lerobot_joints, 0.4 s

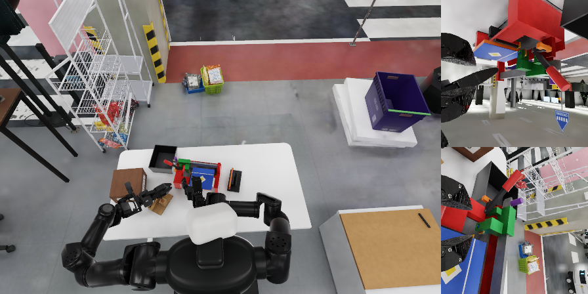R joints -54 -17 87 -104 -77 -1 -68, 498 130 171, 84 29 -45, 23 -96 -17, 39. L joints 0 68 -16 -91 135 48 -21, 436 228 201, 52 -84 -14, 7 -12 99, 31. Camera -113 -26 1424, 55 -2 -84, -4 -100 0
{"right_j1.pos": -53.5, "right_j2.pos": -17.5, "right_j3.pos": 86.9, "right_j4.pos": -103.7, "right_j5.pos": -77.4, "right_j6.pos": -0.7, "right_j7.pos": -67.7, "right_grip.pos": 42, "left_j1.pos": 0.4, "left_j2.pos": 68.0, "left_j3.pos": -15.7, "left_j4.pos": -90.5, "left_j5.pos": 134.5, "left_j6.pos": 47.8, "left_j7.pos": -20.9, "left_grip.pos": 34}

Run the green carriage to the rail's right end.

{"right_j1.pos": -57.1, "right_j2.pos": -8.3, "right_j3.pos": 87.7, "right_j4.pos": -89.9, "right_j5.pos": -75.5, "right_j6.pos": 3.9, "right_j7.pos": -71.1, "right_grip.pos": 44, "left_j1.pos": 0.4, "left_j2.pos": 68.0, "left_j3.pos": -15.7, "left_j4.pos": -90.5, "left_j5.pos": 134.5, "left_j6.pos": 47.8, "left_j7.pos": -20.9, "left_grip.pos": 35}
